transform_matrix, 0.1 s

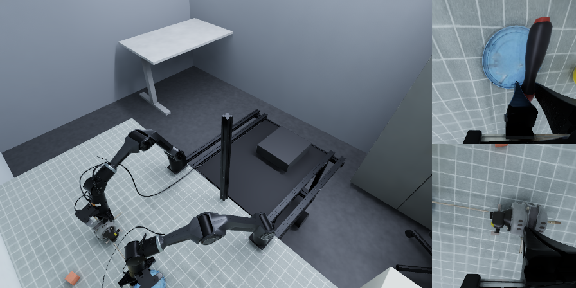R 455 -230 92, 17 3 -98, 15 -99 -1, 0. L 478 64 44, 15 -5 -99, 99 -3 15, 30. Camera 478 490 1095, -50 -50 -71, -70 71 0
right matrix: 0.974 0.146 0.173 0.455 0.143 -0.989 0.031 -0.230 0.176 -0.005 -0.984 0.092; gripper: 0.000
left matrix: 0.033 0.988 0.150 0.478 0.999 -0.027 -0.046 0.064 -0.041 0.152 -0.988 0.044; gripper: 0.030

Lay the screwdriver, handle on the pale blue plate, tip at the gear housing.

right matrix: 0.976 0.147 0.158 0.457 0.144 -0.989 0.025 -0.230 0.160 -0.002 -0.987 0.074
left matrix: 0.042 0.994 0.106 0.472 0.998 -0.036 -0.054 0.059 -0.050 0.108 -0.993 0.019; gripper: 0.000
